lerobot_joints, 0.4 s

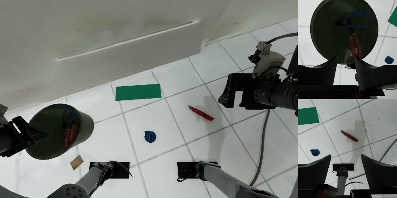R joints -12 84 111 -87 -6 -9, 274 -275 322, 51 1 -86, -2 -100 -2, 87. L joints 63 81 90 -80 19 31, 151 446 248, 44 14 -89, 46 -88 9, 48. Camera 135 18 696, 36 1 -93, 0 -100 -1
{"right_j1.pos": -12.2, "right_j2.pos": 84.3, "right_j3.pos": 111.2, "right_j4.pos": -86.8, "right_j5.pos": -6.3, "right_j6.pos": -9.1, "right_grip.pos": 100, "left_j1.pos": 63.1, "left_j2.pos": 80.8, "left_j3.pos": 90.2, "left_j4.pos": -79.8, "left_j5.pos": 18.9, "left_j6.pos": 31.2, "left_grip.pos": 55}

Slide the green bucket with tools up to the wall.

{"right_j1.pos": -12.2, "right_j2.pos": 84.3, "right_j3.pos": 111.2, "right_j4.pos": -86.8, "right_j5.pos": -6.3, "right_j6.pos": -9.1, "right_grip.pos": 100, "left_j1.pos": 73.8, "left_j2.pos": 85.4, "left_j3.pos": 89.2, "left_j4.pos": -75.5, "left_j5.pos": 23.3, "left_j6.pos": 35.5, "left_grip.pos": 55}
